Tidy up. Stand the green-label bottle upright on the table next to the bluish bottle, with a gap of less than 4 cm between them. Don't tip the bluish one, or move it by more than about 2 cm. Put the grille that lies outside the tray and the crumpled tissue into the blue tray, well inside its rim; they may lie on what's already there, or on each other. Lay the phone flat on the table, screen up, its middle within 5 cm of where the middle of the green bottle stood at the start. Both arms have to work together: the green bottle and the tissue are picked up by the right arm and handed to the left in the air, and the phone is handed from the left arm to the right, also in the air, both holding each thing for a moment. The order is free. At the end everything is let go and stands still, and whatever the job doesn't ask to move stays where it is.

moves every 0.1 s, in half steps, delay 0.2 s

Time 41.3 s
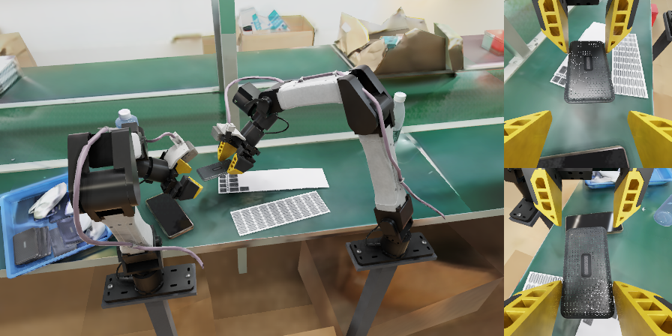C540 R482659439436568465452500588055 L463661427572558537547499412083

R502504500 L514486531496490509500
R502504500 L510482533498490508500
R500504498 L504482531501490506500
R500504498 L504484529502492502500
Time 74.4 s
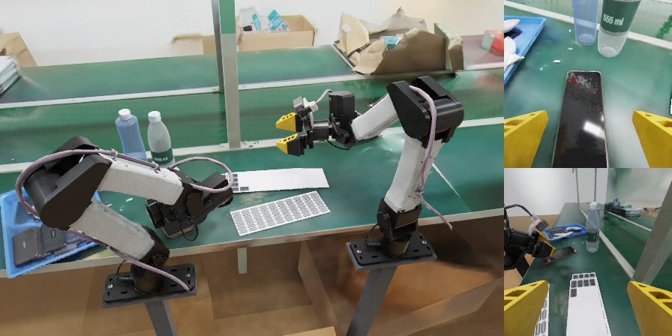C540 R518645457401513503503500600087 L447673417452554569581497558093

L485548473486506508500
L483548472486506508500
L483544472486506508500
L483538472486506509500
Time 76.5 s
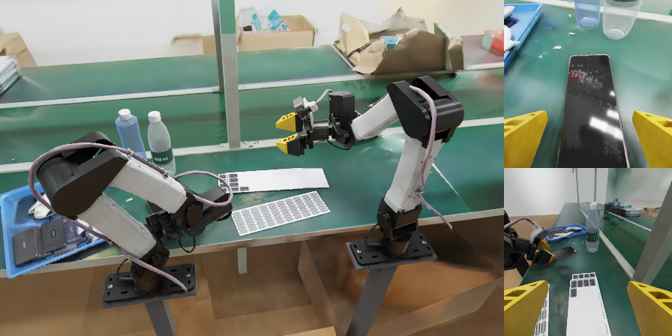C540 R518645457401513503503500600087 L446681414452557567583503556093

L503524496505494497500
L504524501507496493500
L502520502505496495500
L498520502
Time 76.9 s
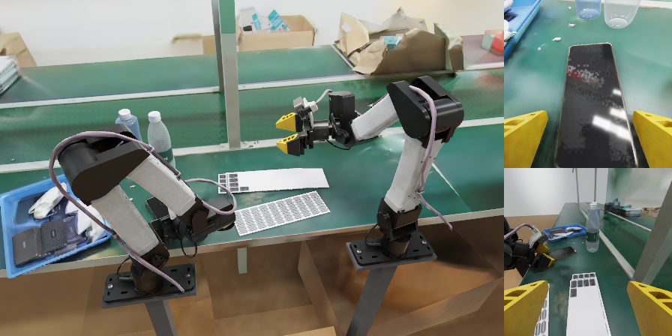C540 R518645457401513503503500600087 L447686412451557566582505556093

L500512502
L496510497
L497512495496500499492
L497512495496500499492
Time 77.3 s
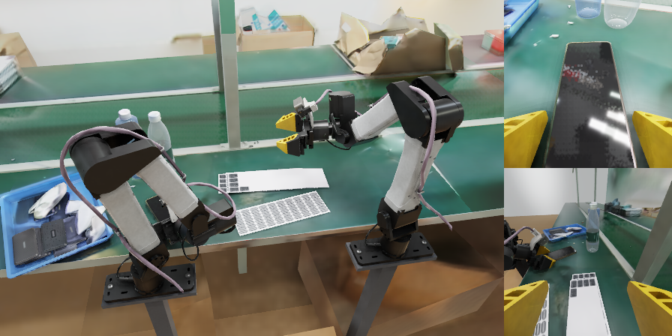C540 R518645457401513503503500600087 L447687413451555568582502557093

L495512495496500501484
L497512495496500501488
L497510493494500501484
L497510493494500501484
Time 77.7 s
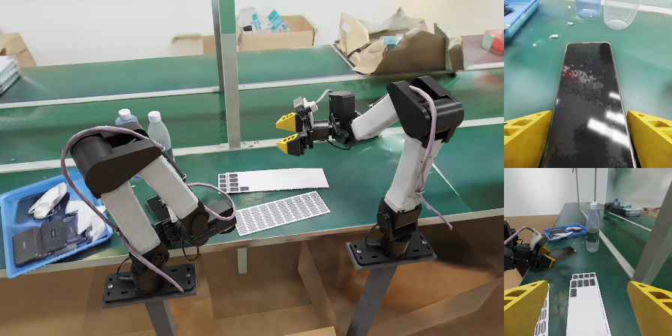C540 R518645457401513503503500600087 L447688413451554569582501557079

L497490493494500499492
L499470494494500499492
L503444496496500497492
L516420511505500493490
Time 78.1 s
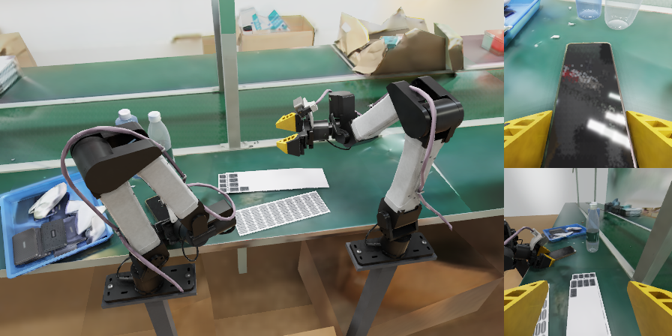C540 R518645457401513503503500600087 L446687412450555567582504557077

L535402529513506488490
L545392539518514489490
L557400544518528491490
L565412543517540497490
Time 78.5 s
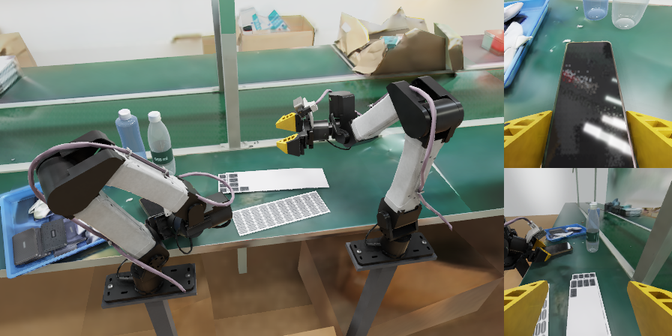C540 R518645457401513503503500600087 L444681409450560562582509557077

L569422544514548501490
L571428544514552503490
L571430544514554503490
L567434542513554507490
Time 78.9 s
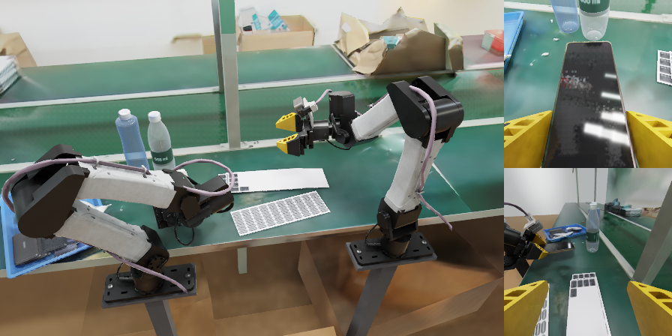C540 R518645457401513503503500600087 L454672413468562572592502540077

L562440539510554510490
L555446539510552510490
L553450541510552510490
L553456541509552508490
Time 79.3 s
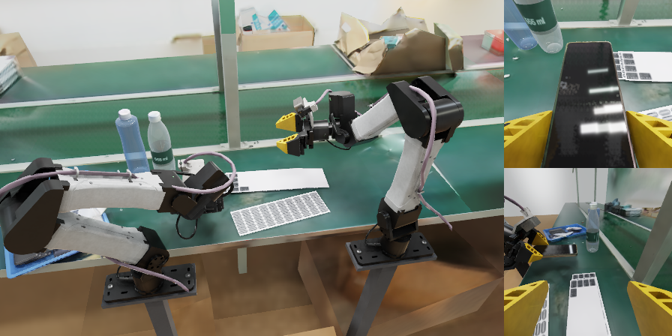C540 R518645457401513503503500600087 L466667418492561579599499511077

R517504505500496490500 L555462539509554508490
R532510512500492480500 L557464540507556505490
R550492526517486477500 L561466543507556505490
R557470540537478477500 L565464545507558504490
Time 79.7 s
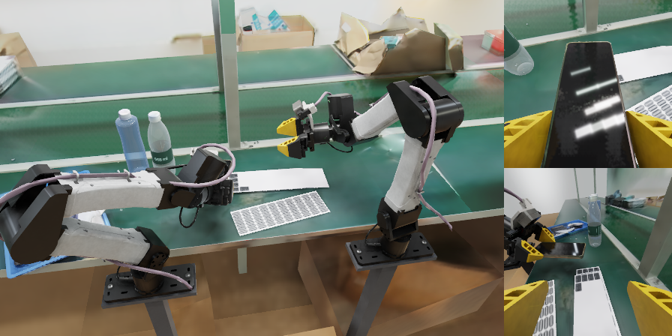C540 R520650456402521501503512599087 L474664423512560579599499485077

R561472544549472477506 L570454550511558498490
R562486549556468476506 L574442557513560494490
R563500551556466472500 L581430565516560489490
R567508552553468468500 L581428567518560489490
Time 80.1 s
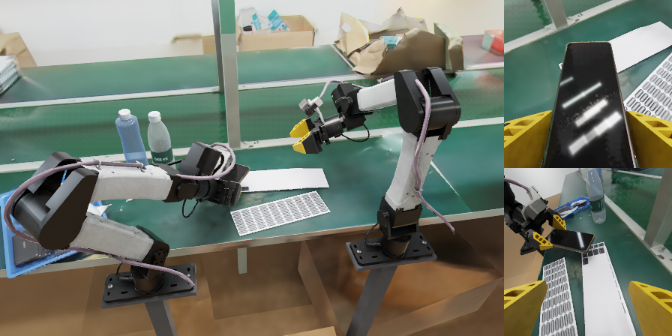C540 R531651458408539491500522597091 L480668428530565570592501460077

R570518550548468465500 L580430569519562487490
R573526545540470463500 L578432572519562487490
R568538540534472464500 L577434574519562485490
R564548537529476465500 L577434576521562486490
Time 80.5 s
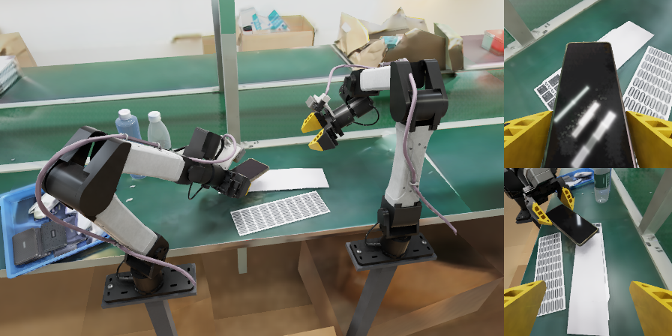C540 R542653464418556485489510599092 L489668435548567557577498437077

R528546522521480474500 L574434578523562484490
R500536510514486480500 L567436574521558486490
R487520506511492488500 L552440559521544486490
R478512498505494495500 L545440552521538486490
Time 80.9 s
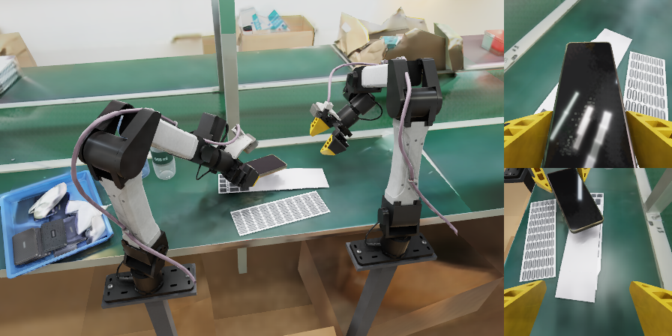C540 R550660468430570484480503598092 L498669445564565540557494418077

R479506492 L539440548519534485490
R480502490 L537442552519532487490
R480500490 L531442549519526487490
R482498490 L526442544519522487490
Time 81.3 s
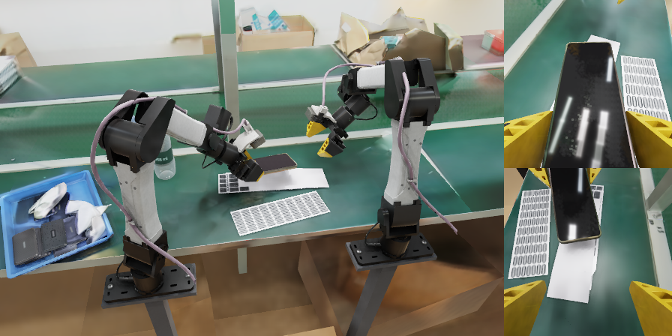C540 R548663469433573485477499597092 L503669450572564527541493409077

R487496491 L524442541519520487490
R491494492 L523444541517518487490
R493492495 L521446541517518487490
R493492495 L521448541517516487490
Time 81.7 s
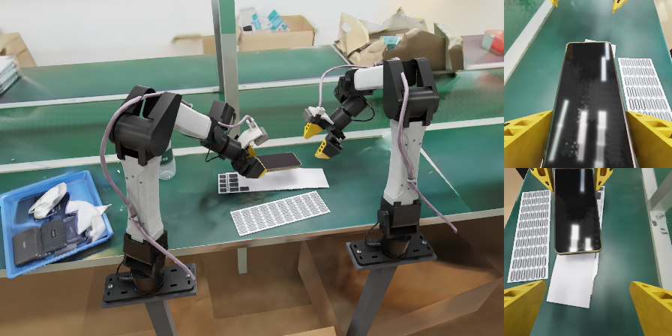C540 R546664468433573484478500597092 L506669453575563521532493405077

R493492495 L517446538517514487490
R493492496 L514444533514510489490
R496490497 L511444529514506489490
R498492500 L510444531515504487490
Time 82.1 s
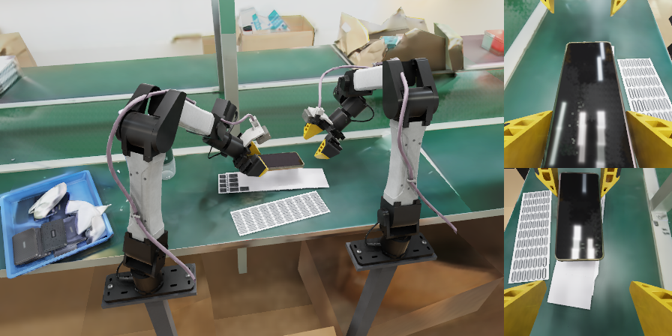C540 R546664468434573484477501597093 L508669455576563517526494404077

R498492500 L509446528515504487490
R498494500 L509446528514504489490
L508452524512504490490
L507466516509502494490
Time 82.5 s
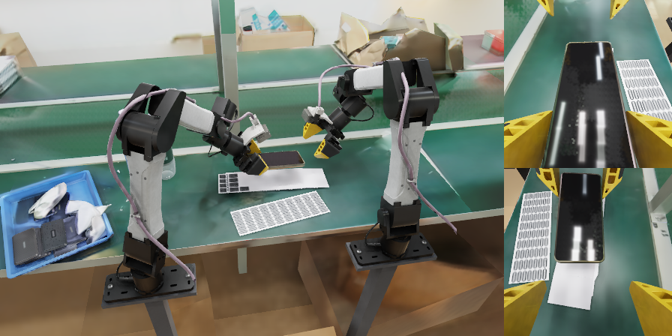C540 R545663468433573484477500597093 L508668455577562516525494403077

L503482505505502495490
L502490502
L500492502
L500494502
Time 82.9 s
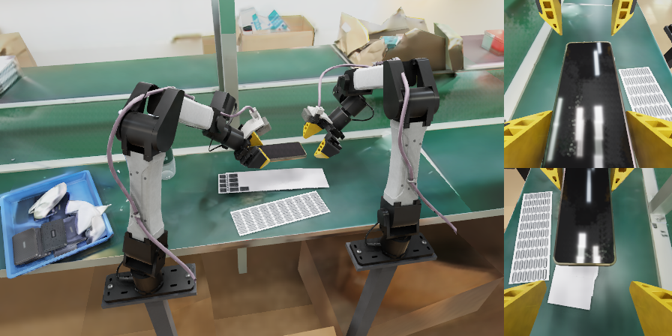C540 R545663468433573484477500597093 L509663459580558517523497403077

L500496502
L500496502
L500496500
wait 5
R489504496
R476510489
R461510482
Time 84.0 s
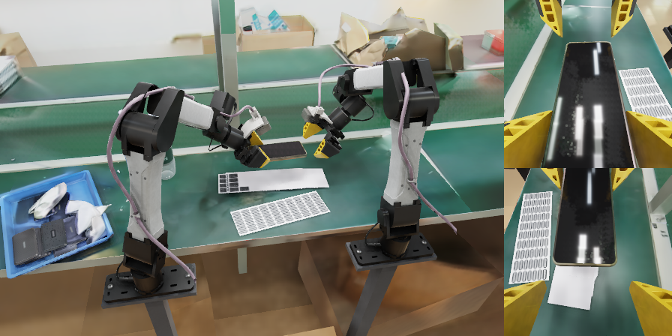C540 R545663468433573484477500597093 L509663459580557517523498403077

R453508481
R449504482494504499500
R450500484494506499500
R467500490492506498500
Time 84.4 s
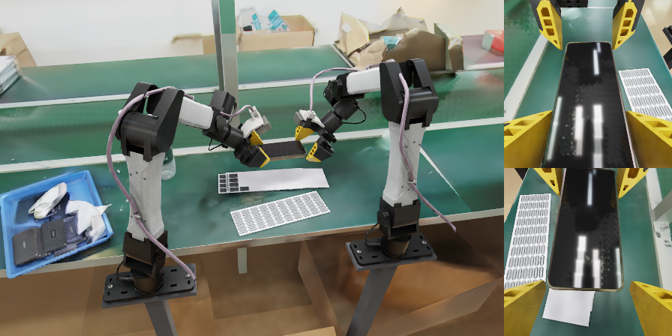C540 R538664466433573485475497597093 L509662459580557518523498403077

R473500491493506496500
R476502495494506497500
R474502495
R481504494
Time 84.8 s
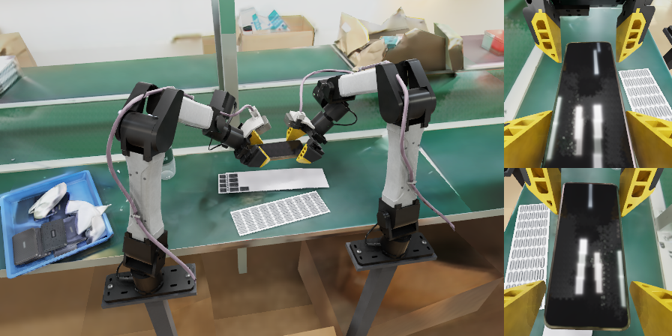C540 R531664463433573484476499597093 L509662459580557518523498403077

R489504496
R490504498
R490504500
R488504500
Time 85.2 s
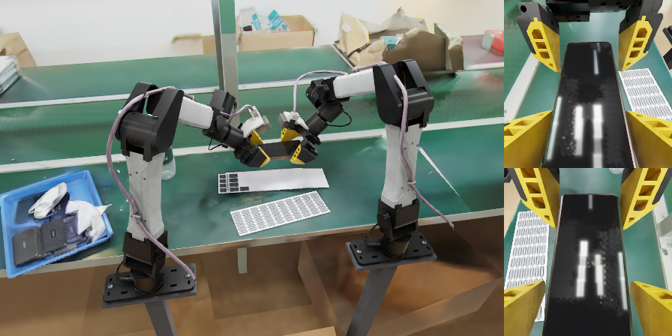C540 R527664462433572484477500597093 L509662459580557518523498403077

R490504498
R494506499501502496492
R500506502501502496492
R502506502501502496484
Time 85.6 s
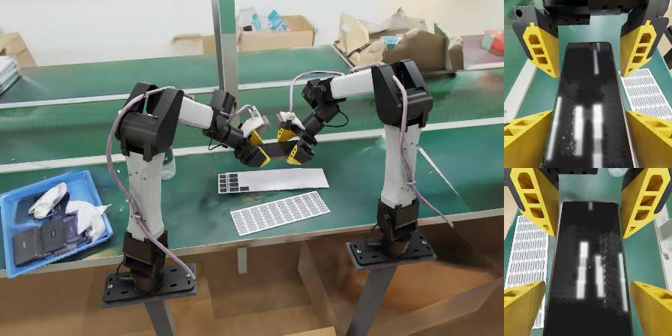C540 R524664462433572484477500597091 L509662459580557518523498403077

R504504503501502496484
R504504501501502496484
R504504499499500496484
R504504499499500496492
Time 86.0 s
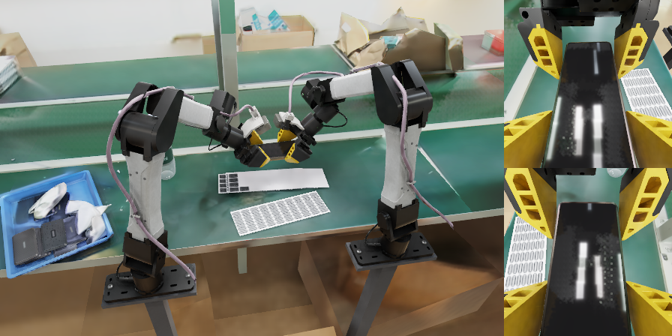C540 R524664462432572485478500597077 L509662459580557518523498403077

R504504501501500496492
R504504503501500496492
R504504503
R504504503
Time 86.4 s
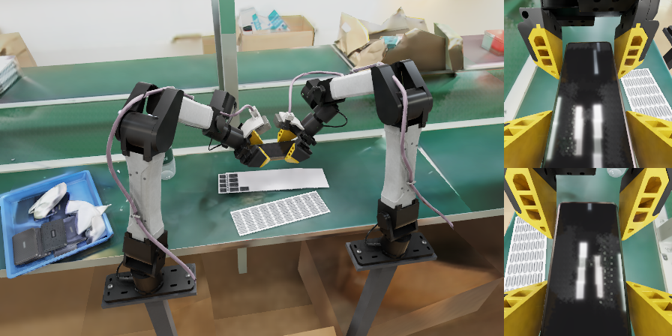C540 R524664462433572485478500597077 L509662459580557518523498403077

R504504503
R504504503
R504504503
R504502503
R504502503 L498502502500498502519
R502502502 L496502501500498502519
R497498506 L496502501500498502512
R489490502500498510490 L498508502
R487488502500498512490 L488500498
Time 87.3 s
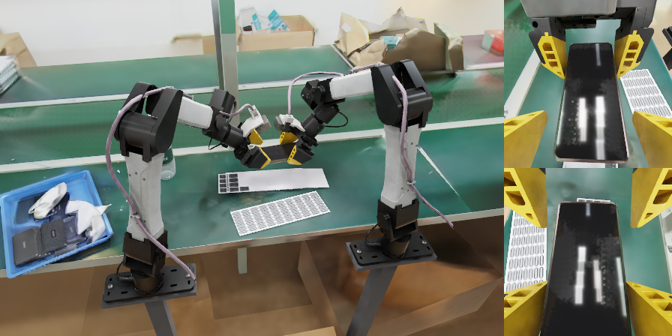C540 R526666462437576485479501598077 L509661459580557518523499403093

R487488502500498512490 L478488496
R490490500498498510490 L463472493
R492492498498498508490 L453460493
R515496507499512504490 L447458492
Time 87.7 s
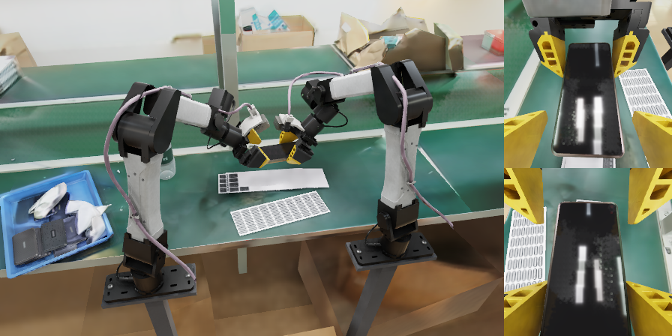C540 R525665462436575485478501598077 L507660458580558518524498403093

R536502515500524502490 L447460492503504496500
R566508515498538500490 L457470492503506494500
R586504517496550499490 L469476494503508494500
R592500520496556497490 L487484493503508494500
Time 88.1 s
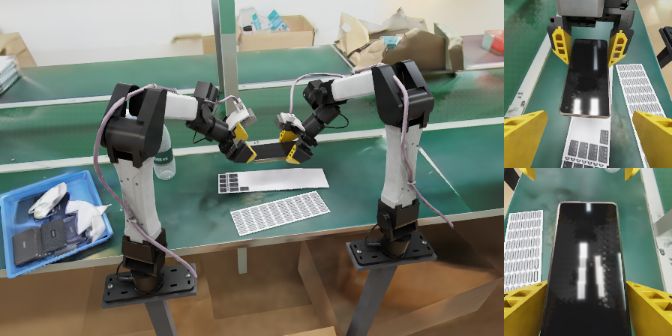C540 R525665463433573488480498598077 L498655456578559520527497404093

R591500522494558497490 L498488498501508496500
R594508520493558495490 L504490499501506496500
R598512521493560495490 L504490501499504496500
R598514521493560495490 L504490503501504496500
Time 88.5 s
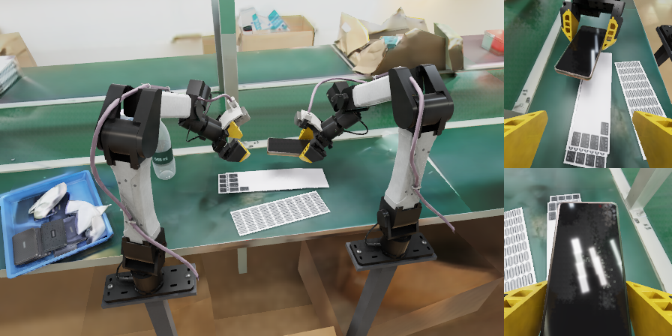C540 R538666467430571506505497600077 L494653456579559520525499403093

R598514521493560495490 L504490503499504494500
R598514521493560495490 L504490503
R598514519493562495490 L502496502
R598514519493562495490
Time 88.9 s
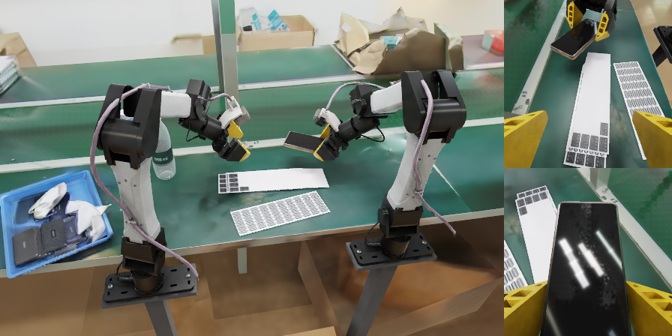C540 R553667472435571527536498593077 L494652455580558519524499403093

R600514520493562495490 L500506500
R602514520493562495490 L500508502
R602514520495562495490 L500508502
R602514520494564497490 L500508502
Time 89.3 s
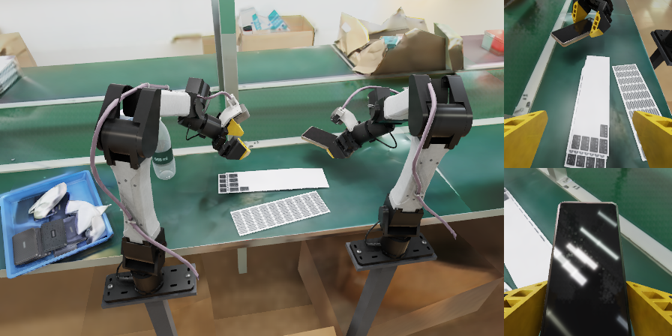C540 R567668477444571544561499579077 L495651455581556518523499403093

R604516518494564497490 L500508502
R604516518494566497490 L500508500
R607516517494566497490 L500504500
R607518515493566496490
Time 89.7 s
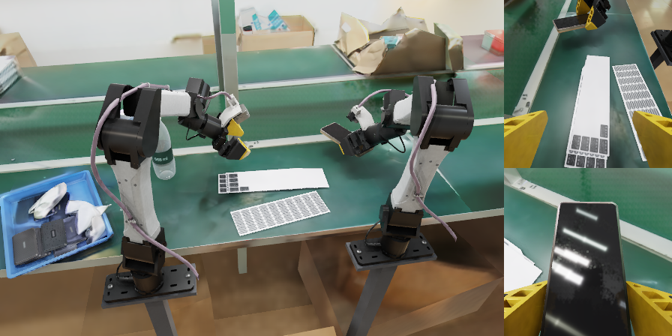C540 R581670481458570558581499559077 L495652456581556518523498403093

R609520515493566496490
R609526515491568496490
R611532514490568498490
R604540510490564498490
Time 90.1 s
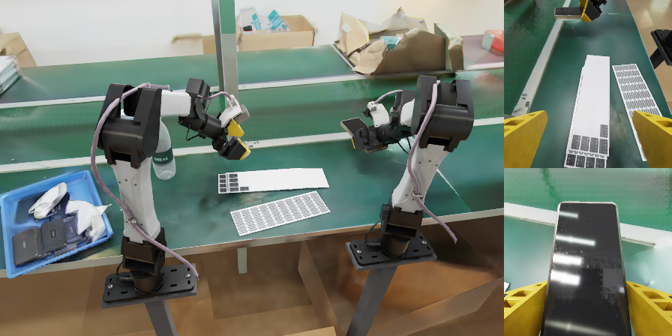C540 R593669486473569567593499538077 L495652456581556518523498403093

R598542511493558496490
R575548504493546495490
R559554499493536495490
R542556492493526495490
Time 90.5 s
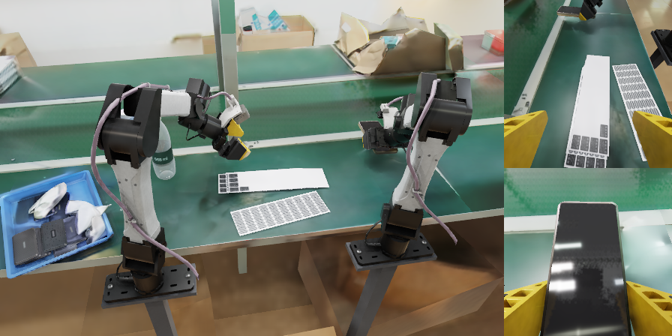C540 R606674489491570571599501511077 L495652456581556518523498403093

R534560484493522495490
R528556481491518496490
R528546481491516494490
R528538483493516495490
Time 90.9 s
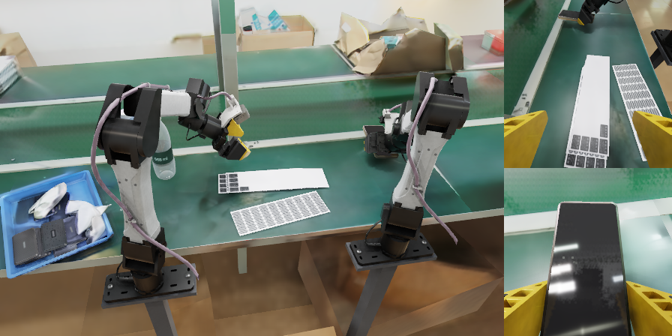C540 R609681491496570571600501505077 L495652456581556518523498403093

R528532483493516493490
R528528483493516495490
R526524483493516495490
R525518485495514495490
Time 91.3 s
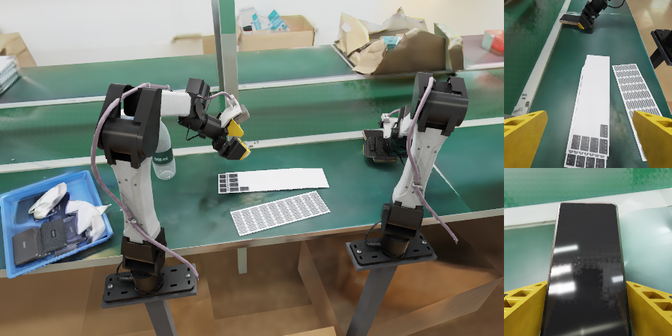C540 R609684491496570571600501504077 L495652456581556518523498403093

R526518483495514495490
R526516483493514495518
R526516483493514495518
R521514486493512495512
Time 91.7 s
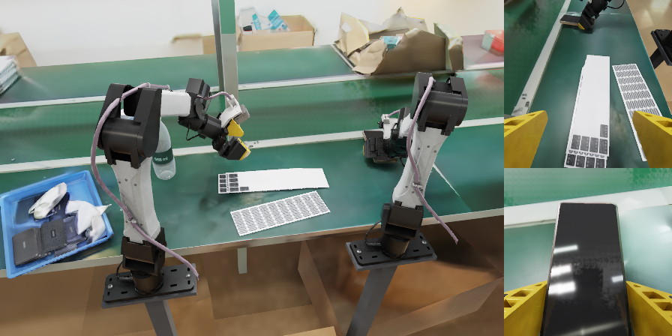C540 R609685491497570571600501503079 L495652456581556518523498403093

R517512487495510495500
R510496490494506497500
R505476493
R503448496
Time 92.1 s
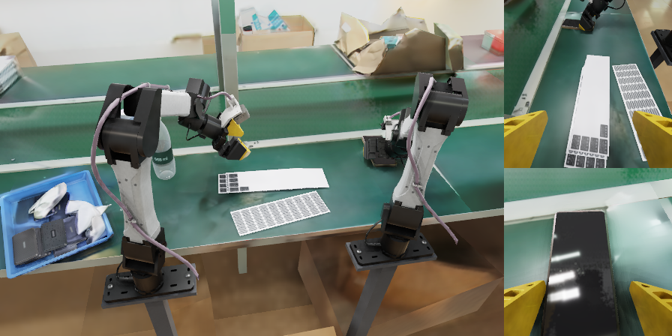C540 R611686490501572570600499499093 L495652456581556518523498403093

R504414509509502496500
R506398511513500496500
R508400512513500496500
R506418509513498496500
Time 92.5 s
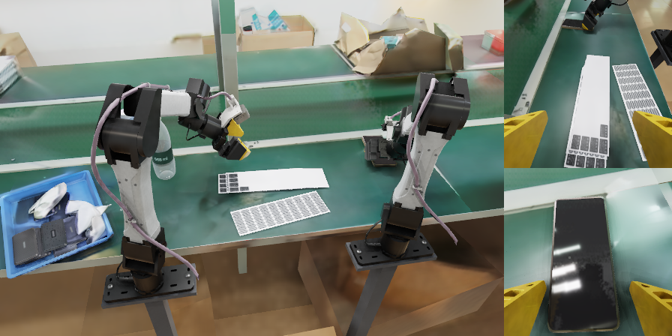C540 R611683485502576565600500497093 L495652456581557518523498403093

R505430507513498496500
R502438502509498498500
R500442502509498498500
R501442506511496498500
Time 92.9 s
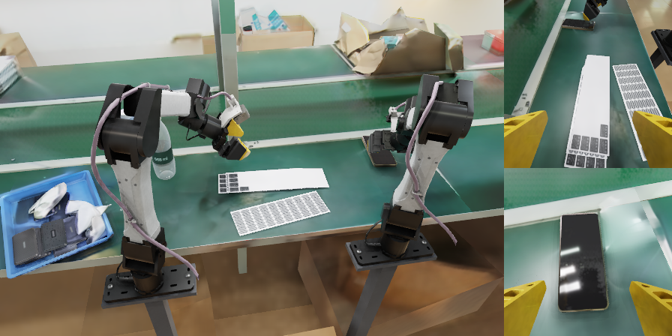C540 R612675483503575566600500496093 L495652456580557518523498403093

R503446507511496498500
R501448506509496498500
R498448508511494498500
R498446510511494496500
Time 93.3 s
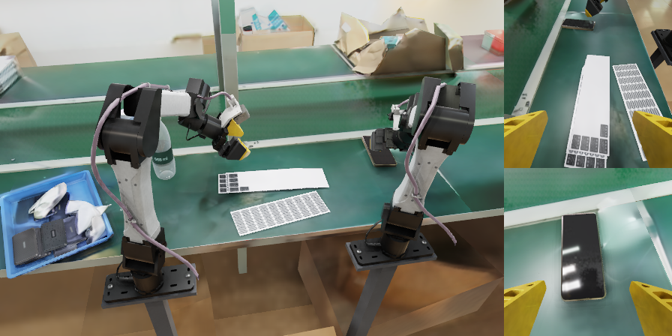C540 R612672481504575566600500495093 L495652456580557518523498403093

R498450510511494498500
R497456514511494498500
R499460516511494498500
R497462516509494498500
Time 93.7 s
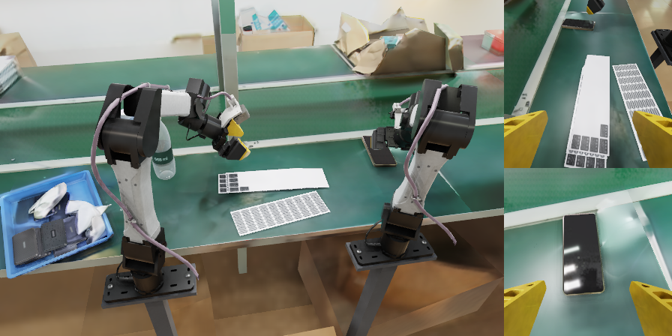C540 R612670479504575566600500495093 L495652456580557518523498403093

R497462516509494498500
R499462518511494498500
R497466516511494498500
R496482509506494499500
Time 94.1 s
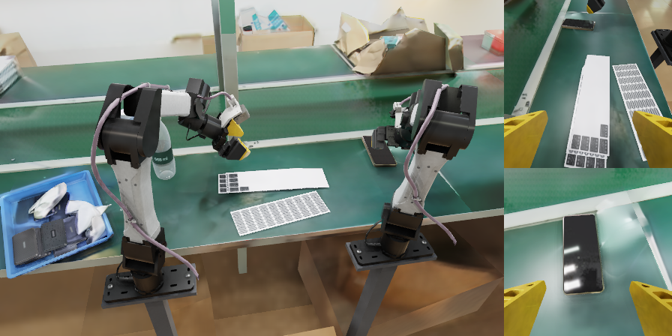C540 R612668480504575567600499495093 L495652456580557518523498403093

R497492504
hold
hold
hold
